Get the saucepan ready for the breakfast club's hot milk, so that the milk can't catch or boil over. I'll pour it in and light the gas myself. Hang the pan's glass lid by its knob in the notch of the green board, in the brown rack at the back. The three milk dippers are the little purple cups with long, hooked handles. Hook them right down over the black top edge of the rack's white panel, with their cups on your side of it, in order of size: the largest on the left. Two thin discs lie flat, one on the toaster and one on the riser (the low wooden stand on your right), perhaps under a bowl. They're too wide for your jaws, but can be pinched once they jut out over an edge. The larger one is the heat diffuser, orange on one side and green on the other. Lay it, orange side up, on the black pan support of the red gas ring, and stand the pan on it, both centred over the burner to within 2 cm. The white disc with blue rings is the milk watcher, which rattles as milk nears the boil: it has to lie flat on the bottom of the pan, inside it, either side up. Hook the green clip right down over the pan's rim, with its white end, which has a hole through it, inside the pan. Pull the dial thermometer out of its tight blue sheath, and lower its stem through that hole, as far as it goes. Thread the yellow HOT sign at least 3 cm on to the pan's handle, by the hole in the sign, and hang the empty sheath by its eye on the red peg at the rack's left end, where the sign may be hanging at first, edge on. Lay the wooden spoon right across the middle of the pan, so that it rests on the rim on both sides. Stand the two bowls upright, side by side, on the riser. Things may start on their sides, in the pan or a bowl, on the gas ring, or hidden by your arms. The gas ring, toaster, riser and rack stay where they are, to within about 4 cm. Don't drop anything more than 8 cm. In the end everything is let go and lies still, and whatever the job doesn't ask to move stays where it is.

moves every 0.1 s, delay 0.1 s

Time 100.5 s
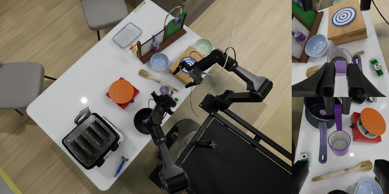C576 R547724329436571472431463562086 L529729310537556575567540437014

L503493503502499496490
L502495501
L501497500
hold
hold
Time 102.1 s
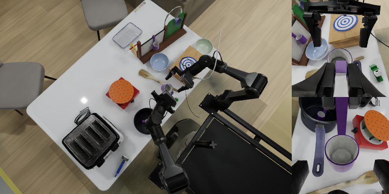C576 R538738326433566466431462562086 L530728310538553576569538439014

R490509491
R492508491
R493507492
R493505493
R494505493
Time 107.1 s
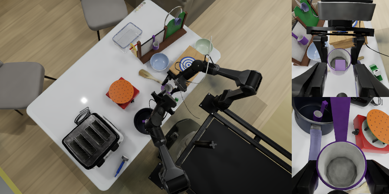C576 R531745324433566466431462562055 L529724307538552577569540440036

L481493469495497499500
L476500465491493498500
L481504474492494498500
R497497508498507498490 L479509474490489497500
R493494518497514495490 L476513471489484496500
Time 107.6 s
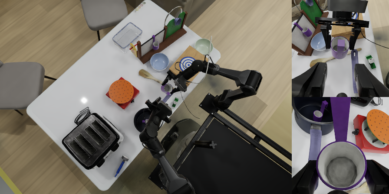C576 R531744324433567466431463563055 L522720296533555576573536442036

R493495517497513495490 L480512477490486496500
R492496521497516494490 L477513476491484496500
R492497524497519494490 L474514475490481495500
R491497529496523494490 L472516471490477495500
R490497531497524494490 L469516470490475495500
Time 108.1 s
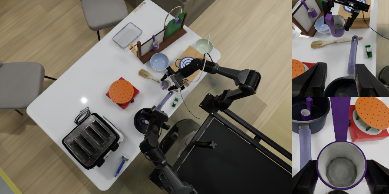C576 R529743331434571477444474579055 L515722284519562576586527457036

R490497532497525495490 L468516470492473495500
R490497533497525495490 L466515471493472496500
R489497533498525497490 L466515472494472496500
R489496534498525498490 L465514472495472497500
R489495535499526499490 L465514471496472498500
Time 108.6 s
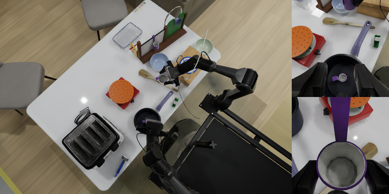C576 R526745340436577490468485594055 L508725272500567574597519483036

R489494536500526500490 L464513471497471499500
R488492537501526502490 L464513470498471499500
R488491537502525503490 L463512470499471499500
R487489537502525505490 L463511469499471500500
R487488538503525506490 L463510469500471501500
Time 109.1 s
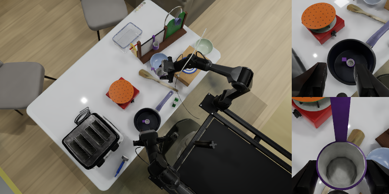C576 R523747351442581507504495600055 L499728259475568569597514520036

R486486538503525508490 L463510468500471502500
R486484539504524509490 L463509467501472503500
R485482539505523510490 L464508466501472504500
R484481539506523511490 L464506466502472504500
R483479539506522513490 L467504465503472505500
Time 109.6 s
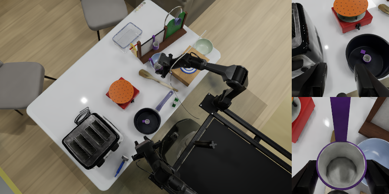C576 R520750362446582522538501592055 L492731246454566559584512553036

R483478538507522514490 L470501464504473506500
R481476539508521515490 L473500463505473506500
R480475539508520516490 L474499463505474507500
R478472541511518518490 L475499462506474507500
R475470543513517519490 L476497462506474509500
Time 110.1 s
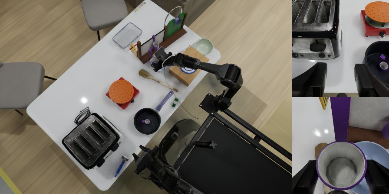C576 R517753372450579536565506576055 L489731234436559549564507576036

R474472542516511516490 L478498473502481507500
R474473538518505513490 L480497484499489506500
R476474532519500510490 L481496491496494505500
R478472527518498509490 L482495495496497505500
R483468519516496509490 L482496496496497505500
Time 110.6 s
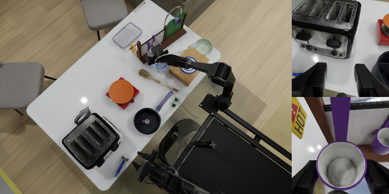C576 R510757386453571553579506561055 L488732227427555540549502587036

R485467516516494507490 L482496496495497505500
R486466515516493506490 L484497496496498504500
R487467515515493505490 L488497496496498503500
R488467514515493505490 L493497498
R488467513515493505490 L497497500
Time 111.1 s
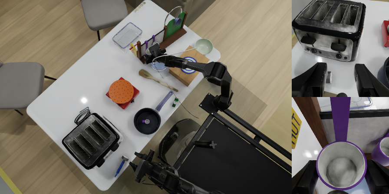C576 R507759389453567557579503562055 L484732226424554537547506588036

R488466513515493505490 L499497500
R488466513515493504490 L500497500
R490465510513493504490
R491463508512493505490
R493462507511493505490
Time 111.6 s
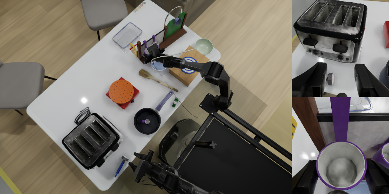C576 R506761392453565559578500562055 L483731226423553536547508588036

R493461506511493505490
R493461506512493505490
R493461505511493505490
R494465504510494504490
R497473503508496503490
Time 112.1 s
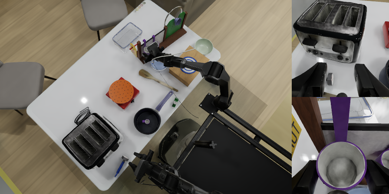C576 R504756393448560561576500565055 L483731226424553537547507588036

R499485502505498501490
R500495501
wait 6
R502512500497502498490
R504523500494504497490
R505534500491505495490
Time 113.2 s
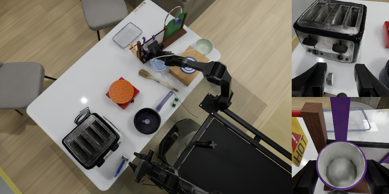C576 R504752394446557562575498567055 L483731226424553537547507588036

R506540499490506495490
R505531499492505496490
R500523503495503497490
R496517507497502498490
R497518506
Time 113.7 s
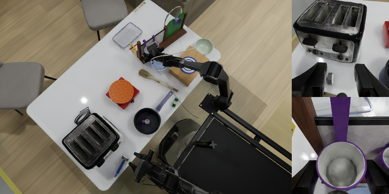C576 R504762394452565559578501562055 L483731226424553537547507588036

R500519504
R502516501
R501514500
R501515499
R502516499
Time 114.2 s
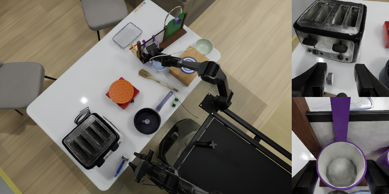C576 R504765395453565560579501561055 L484731226424553537547507588036

R502518499
R503519499
R503516500
R502512499
R501510499
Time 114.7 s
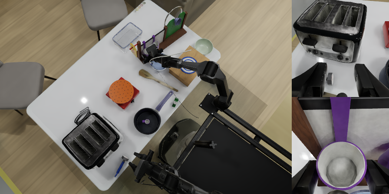C576 R504769395453565560579501561055 L484731226424553537547507588036

R501509499
R501509498
R500509498
R500510498
R500510498
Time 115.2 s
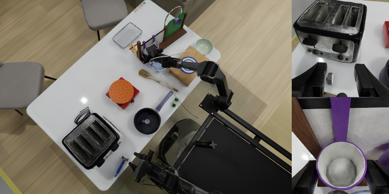C576 R504769395453565560579501561055 L484731226424553537547507588036

R500509498
R500509498
R501509498
R501508498
R501504499
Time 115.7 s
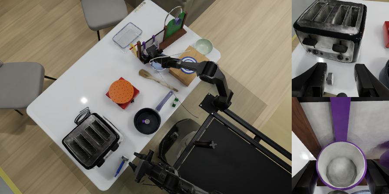C576 R504770395454566559579500561056 L484731226424553537547507588036

R501502499
hold
hold
hold
R500499499500500500517
R500499499500500500517
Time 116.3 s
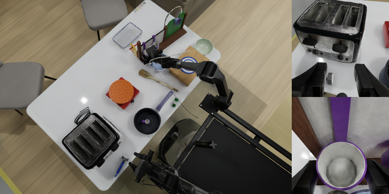C576 R504771395454566559579500561056 L484731226424553537547507588036

R500499499500500500515
R500499499
hold
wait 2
R506495495
R512490490500501499500
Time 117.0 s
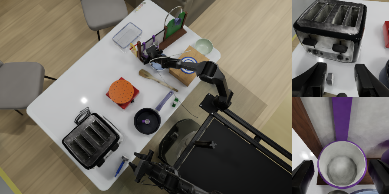C576 R504771395454566559579500562071 L484731226424553537547507588036

R515486485
R516484483
R513488475499500498500
R510491469498499496500
R505494463497498495500
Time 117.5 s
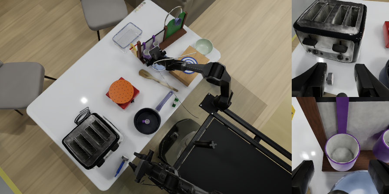C576 R509763386453566558578500563071 L484731226424553537547507588036

R502496459497498493500
R501499462497498493500
R499501462497497492500
R497501460497496491500
R496500459498495490500
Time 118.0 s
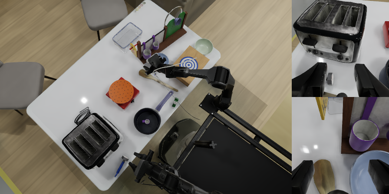C576 R508760369454571554574498567071 L484731226424553537547507588036

R497499471498496492500
R496498470498495493500
R495498467498494492500
R495498461498492491500
R496499469498494493500
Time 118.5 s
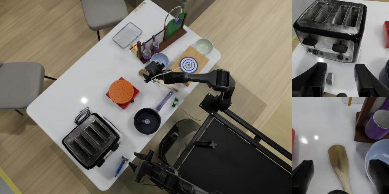C576 R505756354456576548568493573071 L484731226424553537547507588036

R496500468498493493500
R496499466498492492500
R495498461497490491500
R496500468498491493500
R497502467498490493500
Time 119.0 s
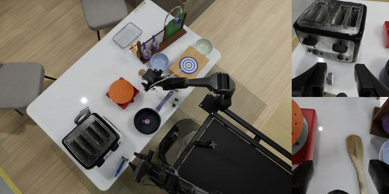C576 R503753339456580540558491581071 L484731226424553537547507588036

R497503464498489492500
R496500459497488491500
R496502467497491493500
R497505466497489492500
R498508462497488492500
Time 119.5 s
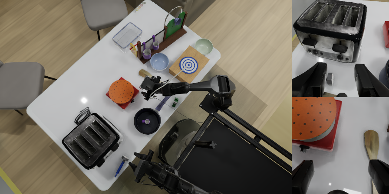C576 R501749326456584531546491589071 L484731226424553537547507588036

R498507457497486491500
R498508468498489493500
R498509466498488493500
R498510463497487492500
R499510461497486492500
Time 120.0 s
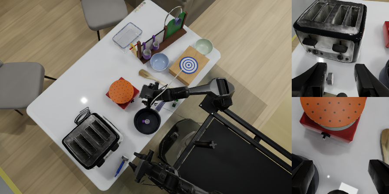C576 R501747312457588522530491595071 L484731226424553537547507588036

R500513455497484491500
R501516453497483490500
R501517458497484491500
R503522458496485490500
R503524460495486490500
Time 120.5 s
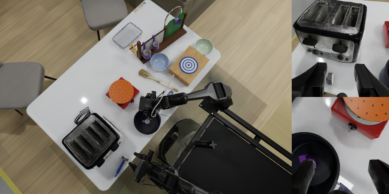C576 R501749296462592510509493599071 L484731226424553537547507588036

R503524464495488490500
R503522469496490491500
R504520474496492492500
R504519479497494493500
R504518482497495494500
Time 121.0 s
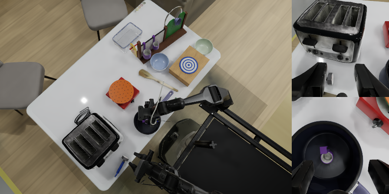C576 R501754286468595503497496600071 L484731226424553537547507588036

R503517484497495494500
R503516485497496494500
R503515486497496494500
R504515486497496495500
R504515486497496495500
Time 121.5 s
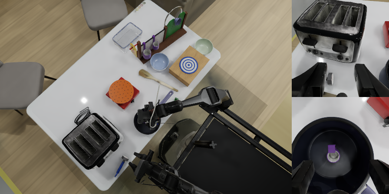C576 R502757282471596500492497600071 L484731226424553537547507588036

R503514488497497495500
R503513490497498495500
R503511492497498496500
R503509493498499496500
R503509494498499496500
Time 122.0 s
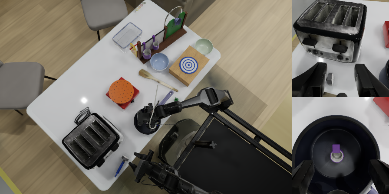C576 R502758281472596499490498599071 L484731226424553537547507588036

R503509494498499496500
R503507495498499497500
R502505496
R501502498
hold
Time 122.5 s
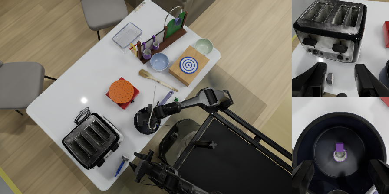C576 R502760279475597497489500599071 L484731226424553537547507588036

hold
hold
hold
R498509500500500500477
R495518500500500500477
R491526500500500500487
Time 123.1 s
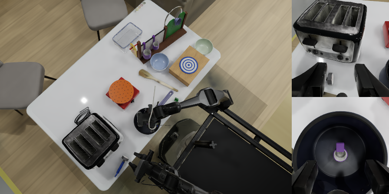C576 R502762279476597497489500599050 L484731226424553537547507588036

R489528500
R491523500
R492518500
R493514500
R493511501
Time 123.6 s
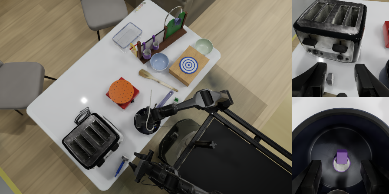C576 R500771278477597497488500599049 L484731226424553537547507588036

R494510501
R494509502
R494508502
R494508502
R495506502
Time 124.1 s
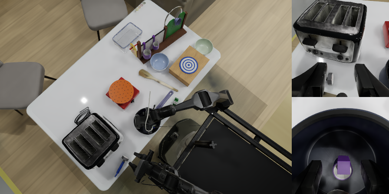C576 R499776278477597497488500599049 L484731226424553537547507588036

R496503503
R497501503
R497500503
R497500503
R497500503
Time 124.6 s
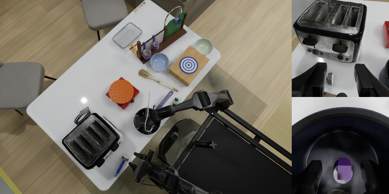C576 R499777277477597497488500599049 L484731226424553537547507588036

R497501503
R498501503
R498500502
R499499501
R499498501
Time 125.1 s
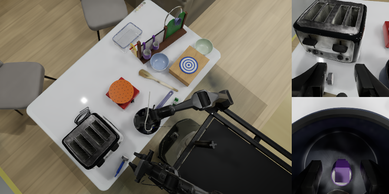C576 R498778278476597497489501599049 L484731226424553537547507588036

R499498501
R499498501
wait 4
R500499500500500501460
R500499500500500501460
R500499500500500500466
R499498500500500500485
R499498500500500500487
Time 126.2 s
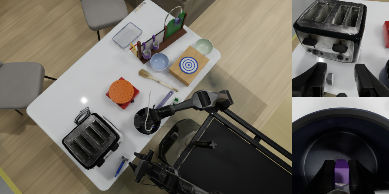C576 R498778278475597497489501599014 L484731226424553537547507588036

R500498500500500500487
R500499500500500500487
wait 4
R501491500
R502482501
R503472500
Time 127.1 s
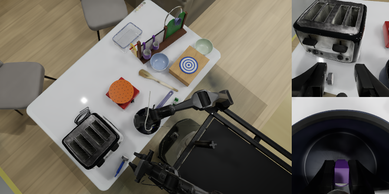C576 R498777278475597497489501599014 L484731226424553537547507588036

R504465500499500500490
R504454504496501502490
R505445508494502504490
R502448522497502507490
R499455535500501508490
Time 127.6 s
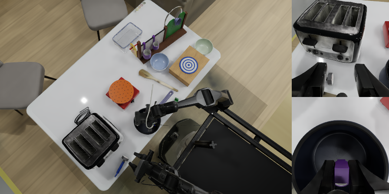C576 R499757281471596493491504600014 L484731226424553537547507588036

R497472542505499506490
R497486546508498503490
R498497531507498501490
R498501532509498501490
R498502536511498500490
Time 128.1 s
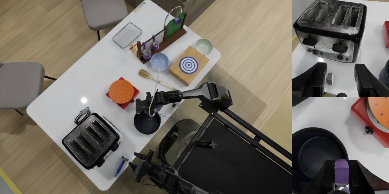C576 R498749296466594499491498600014 L484731226424553537547507588036

R499503528509498500490
R499504533509499500490
R501504537509499499490
R500504537509499499490
R500505542509500498490
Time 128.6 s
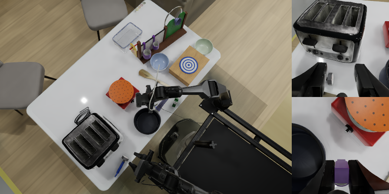C576 R498749309467594508489488599014 L484731226424553537547507588036

R502507544509501498490
R503509547508501497490
R503508535506501497490
R502511534504502497490
R502516536502504496490
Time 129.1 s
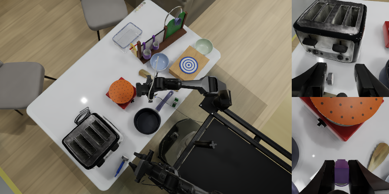C576 R499750323469594515491482598014 L484731226424553537547507588036

R503521542501506495490
R502519531501505496490
R498525525496506497490
R495528521493507498490
R493531519491508498490
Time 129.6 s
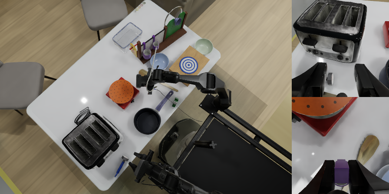C576 R501756337475596515500485599014 L484731226424553537547507588036

R493525516494506499490
R492521511494505501490
R490518505494504502490
R490517503494504502490
R491517503495504501490
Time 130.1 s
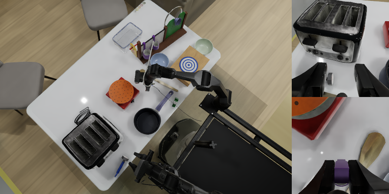C576 R499764342477597509506492599014 L484731226424553536547507588036

R492515502495504501490
R492513502496504502490
R492512502496504502490
R492511501496504502490
R493511501496503501490
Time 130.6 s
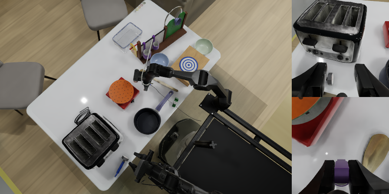C576 R497768343477597505511497599014 L484731226424553536547507588036

R495508500497502501490
R496506500
R497504499
R497503499
R497503499
R497503499
R497503499
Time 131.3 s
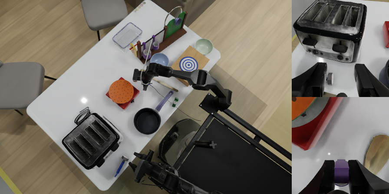C576 R496770343476597504512499599014 L484731226424553536547507588036

R498503499
hold
hold
hold
hold
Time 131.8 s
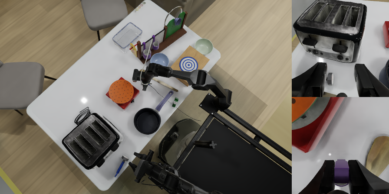C576 R496771343476597503513500599014 L484731226424553536547507588036

R500506500
R500511500
R501514500
R502512500
R501510500
R501509500
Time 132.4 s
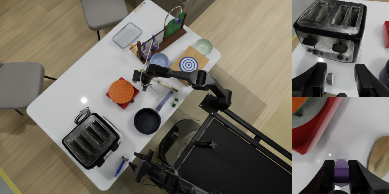C576 R496774343476597503513500599014 L484731226424553536547507588036

R501509500
R501511500
R501511500
R500510500
R501507500
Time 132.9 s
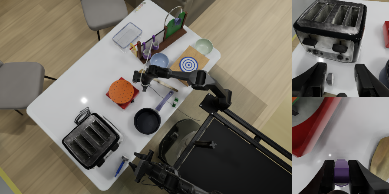C576 R496777343475597503513500599014 L484731226424553536547507588036

R501504500
R502503500
R502502500
R502503500
hold
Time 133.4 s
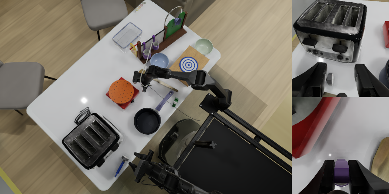C576 R496778343476597503513500599014 L484731226424553536547507588036

hold
hold
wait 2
R500499500500500500540
R500499500500500500540
R500499500500500500539
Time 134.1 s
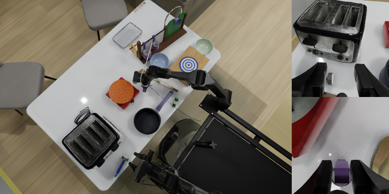C576 R496779343476597503514500599041 L484731226424553536547507588036

R500499500500500500519
hold
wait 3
R503491499
R506482499
R509474499
